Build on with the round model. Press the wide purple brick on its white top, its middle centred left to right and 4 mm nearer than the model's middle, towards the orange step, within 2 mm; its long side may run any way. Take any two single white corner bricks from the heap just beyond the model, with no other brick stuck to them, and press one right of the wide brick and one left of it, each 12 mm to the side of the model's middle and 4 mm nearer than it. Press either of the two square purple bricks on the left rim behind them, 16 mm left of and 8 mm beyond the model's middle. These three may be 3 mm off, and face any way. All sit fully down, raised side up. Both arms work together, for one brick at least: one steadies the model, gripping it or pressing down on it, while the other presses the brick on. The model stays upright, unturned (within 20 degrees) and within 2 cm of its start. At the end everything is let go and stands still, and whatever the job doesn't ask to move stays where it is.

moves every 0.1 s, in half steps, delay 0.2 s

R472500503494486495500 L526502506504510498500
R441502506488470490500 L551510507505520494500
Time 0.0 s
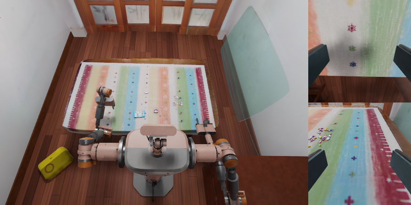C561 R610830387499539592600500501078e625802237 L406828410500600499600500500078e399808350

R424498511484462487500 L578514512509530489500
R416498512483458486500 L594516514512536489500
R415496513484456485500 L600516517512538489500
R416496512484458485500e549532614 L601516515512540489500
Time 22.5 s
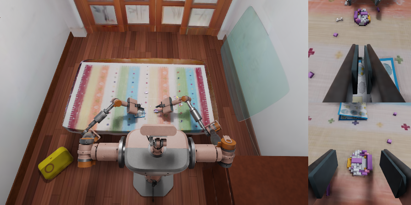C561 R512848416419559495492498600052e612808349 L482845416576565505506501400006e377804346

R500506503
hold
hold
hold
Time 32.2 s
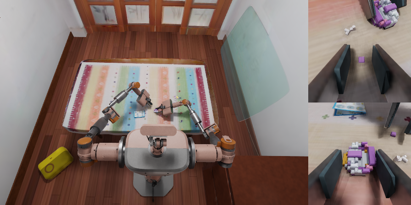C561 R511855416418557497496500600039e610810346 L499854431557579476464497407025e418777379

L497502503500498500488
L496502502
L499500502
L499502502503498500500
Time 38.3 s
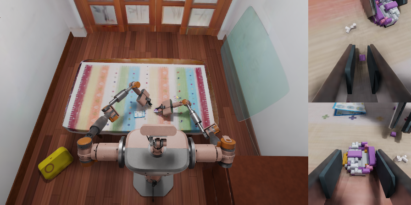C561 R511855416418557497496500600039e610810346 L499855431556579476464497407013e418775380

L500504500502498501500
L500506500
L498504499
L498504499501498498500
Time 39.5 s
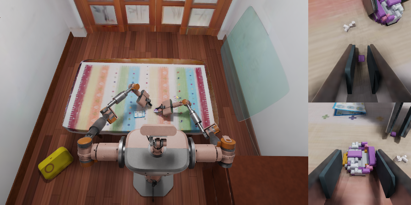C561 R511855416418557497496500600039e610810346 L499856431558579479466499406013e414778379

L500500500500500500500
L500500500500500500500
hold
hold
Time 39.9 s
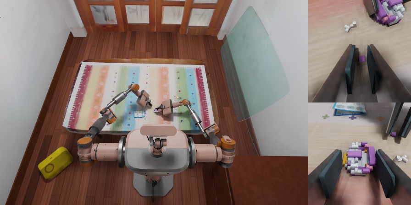C561 R511855416418557497496500600039e610810346 L499856431558579480467500406013e413779378

hold
hold
L500500500500500500492
L500500500500500500492
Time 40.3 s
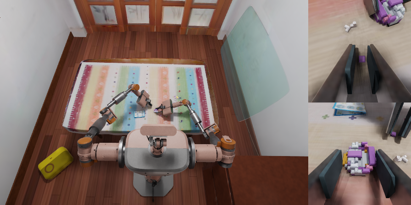C561 R511855416418557497496500600039e610810346 L500856431558579480467500406013e413779378

hold
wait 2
L505474494499492502500
L510446490497482500500
L530452470497472500500
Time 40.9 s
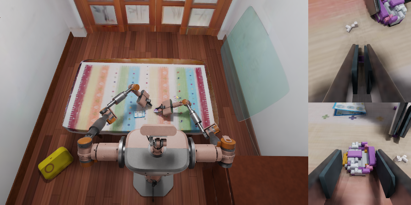C561 R511855416418557497496500600039e610810346 L500856431558579481469499405006e412780378

L550464448497464503500
L542488452497472503500e488562454
L532502464500480500500e511564452
L516510480501486498500
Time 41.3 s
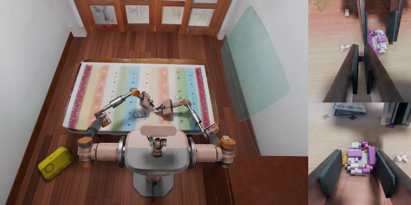C561 R511855416418557497496500600039e610810346 L506848424560580491492495400006e403785374

L502514488504494498500
L498508496
Le503512490
Le506510492
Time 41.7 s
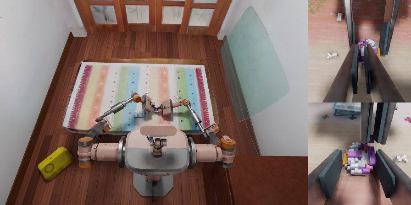C561 R511855416418557497496500600039e610810346 L509850420560580497501496400006e403794367

hold
hold
hold
hold
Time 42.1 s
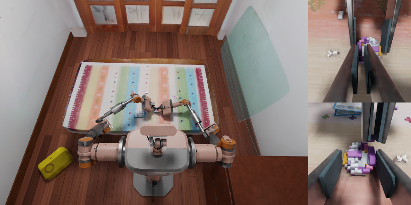C561 R511855416418557497496500600039e610810346 L509850420560580498502496400006e403795366

L501502496
L502504491503500500500
L501506493
L497508495503498500500e504522480
L497506497e506524477
L500504497501498498500
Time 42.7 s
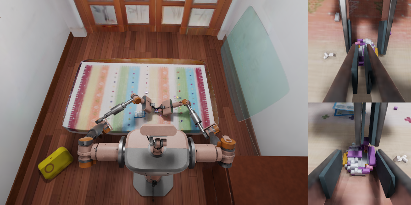C561 R511855416418557497496500600039e610810346 L509851419561580500502498400006e403797364

hold
hold
hold
hold
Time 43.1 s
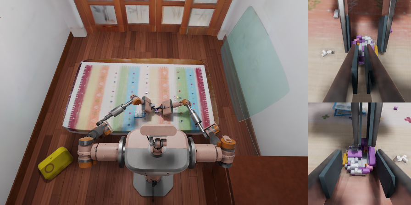C561 R511855416418557497496500600039e610810346 L509851418561579500502499400006e403799362

L497504500500498500500
L496506502503496500500
L497504500
hold
hold
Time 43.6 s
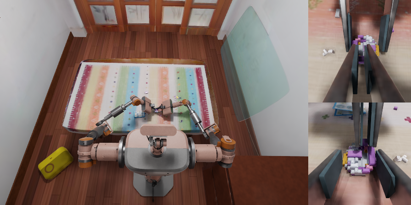C561 R511855416418557497496500600039e610810346 L508852419561579502504500400006e403800361

hold
L499502502
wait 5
L499502502
L497504500
hold
hold
hold
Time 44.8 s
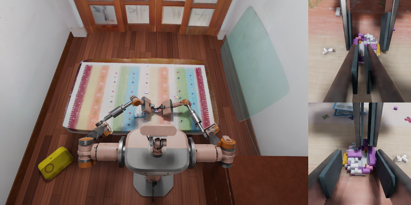C561 R511855416418557497496500600039e610810346 L508852419561579503504500400006e403800360

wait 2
L500502500
hold
L498504499
L498504499e503510490
L500504500e506510489
L499504502
L500500500
L500500500
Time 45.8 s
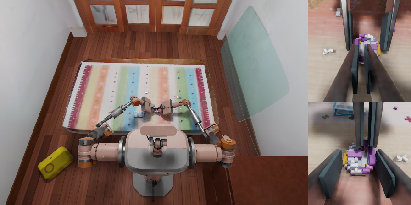C561 R511855416418557497497500600039e610810346 L508852419562578503504500400006e403801359

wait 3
L498504499
L498504499
L500504500
L498506499
L500500500
hold
L498500499
hold
L500498500
L499494502
L499492502
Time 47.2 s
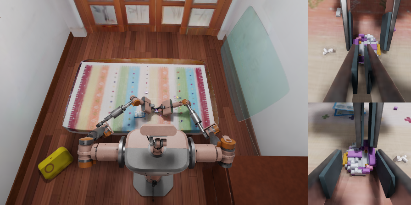C561 R511855416418557497496500600039e610810346 L508852419562578503504500400006e403802359

L500494500
L500484500500500500506
L500472500500500500506
L500480500
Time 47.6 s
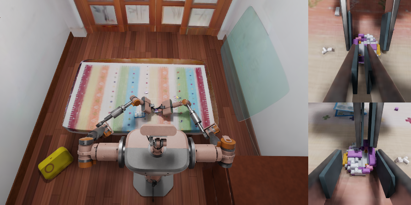C561 R510855416417556496495500600039e610810346 L508851419561579503504500400009e403801360

L500494500
hold
hold
hold
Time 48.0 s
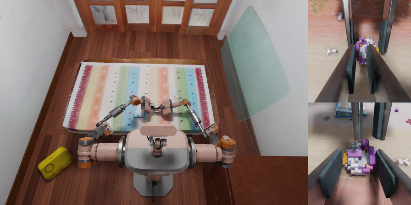C561 R510855416418556497495500600039e610810346 L508849419561579503504500400012e403801360

L503502503500498500488
L507504503501498498488
L504504501
L498504499503498500500
L498504499
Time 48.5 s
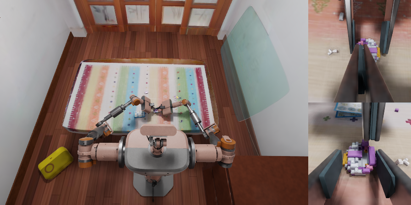C561 R510855416418556497495500600039e610810346 L508849419562579503505500400000e403801360

L500502497
hold
hold
hold
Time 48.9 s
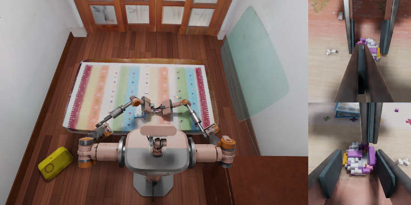C561 R510855416418556497495500600039e610810346 L508849419562579505506501400000e403802359

hold
L500502500
L497504500
L498504499
L500504500
hold
L500502500
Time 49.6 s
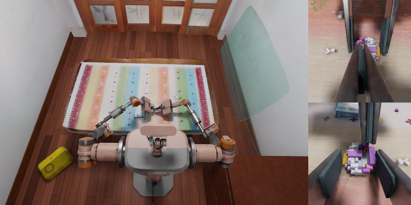C561 R510855416418556497495500600039e610810346 L508850419562579505506501400000e403802359

L500504500
hold
L501504498
L501504498
hold
L500504500
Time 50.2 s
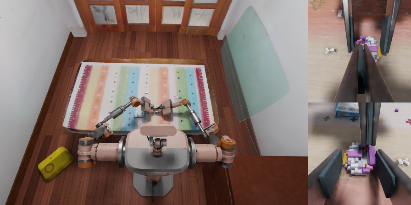C561 R510855416418556497495500600039e610810346 L508851419562579505506501400000e403802359

L502504501
L501504498
hold
L500504500
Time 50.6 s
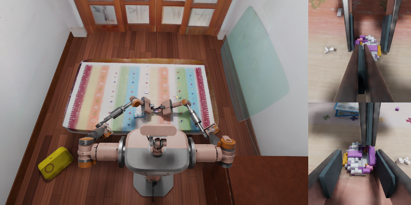C561 R510855416418557497495499600039e610810346 L508851419562579505506502400000e403802359

hold
L500500500
hold
hold
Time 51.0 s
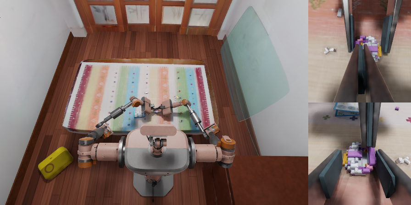C561 R510855416418557497496500600039e610810346 L508851419562578505506502400000e403802359

hold
L500496500
L500490500
L498482499
L496478499
L499484502
L499494502
hold
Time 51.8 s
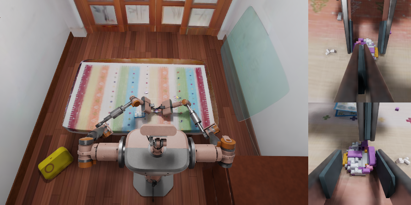C561 R510855416418557497495500600039e610810346 L508849418562579505506502400000e402802359

hold
hold
hold
L500500500500500500522
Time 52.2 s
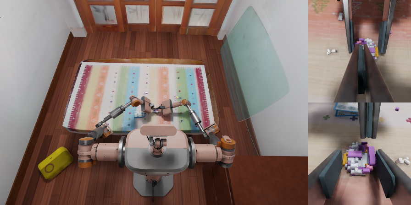C561 R510855416418557497495500600039e610810346 L508849418561579505506502400000e402802359

L501500498500500500522
L500500500500500500509
L500500500
hold
hold
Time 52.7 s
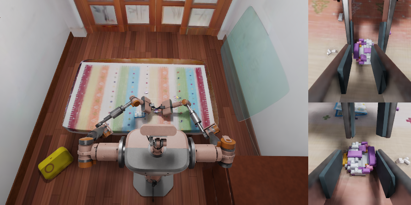C561 R510855416418557497495500600039e610810346 L508848418562579505506502400022e402802359

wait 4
R500500500500500500514 L504498498500502497495
R500500500500500500510 L508498496498502496495
R504500501500500490500 L512498494495504493500
R509502502501500480500 L515498494495506491500
R507500503503498477500 L516496493493504489500
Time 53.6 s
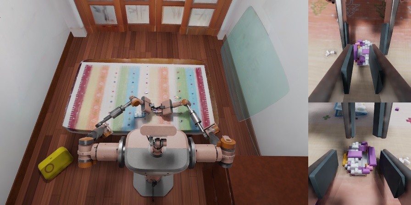C561 R510855416418558497496500600050e610810346 L508848418563578503504501400018e402802359

R507502503503498477500 L516496493493504489500
R504500501501498486500 L509504495498502493500
L501512498501496498500
L498508499
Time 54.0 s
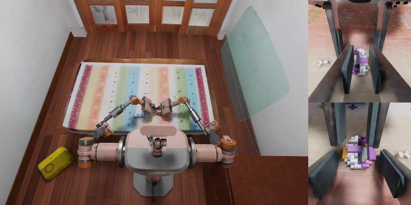C561 R512856416429570497495500600050e610808350 L512848416569573498501497400017e404802359

hold
hold
hold
hold
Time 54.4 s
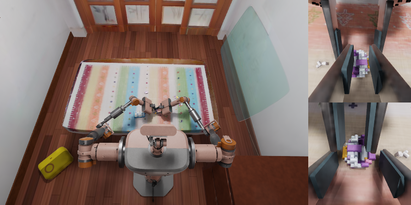C561 R512856416429570497495500600050e610807350 L512849416569573499502497400017e404803358

R500500500500500500493
R500500503500500500493
R500500503500500500483
R500500500500500500485
R500500500500500500494
R500500500502500501494
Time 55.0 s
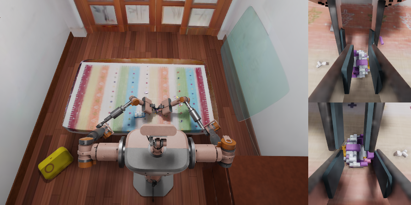C561 R512856417429570497495500600036e610807350 L512849416569573499502497400017e404803358

R500500500500500500494
R500500503500500500504
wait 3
R500502500
R500504500
R501504498
R503504500
R502506501
R502506501
R500500500
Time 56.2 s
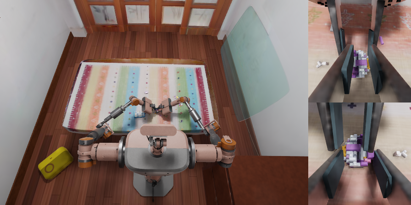C561 R512856417428570497495500600035e610807350 L512849416569573499502497400017e404803358

hold
hold
hold
hold
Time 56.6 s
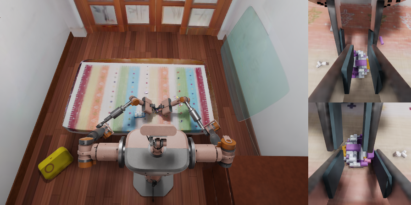C561 R512856417428570497495500600035e610807350 L512849416569573499502497400017e403803358

L500504500503500500500
R500504500 L498510499504498498500
R500504500 L497512497503496500500
R502504501 L497510497503496500500
R502504501 L500506497
hold
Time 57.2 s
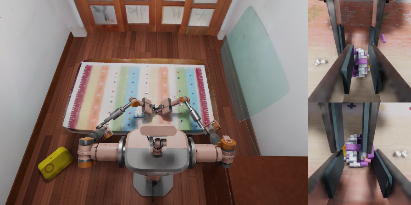C561 R512856417428570497495500600035e610807350 L512850416569572503504500400017e403804356

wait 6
L499500502
L499502502
L499504502503498500500
L499506502
L498506499
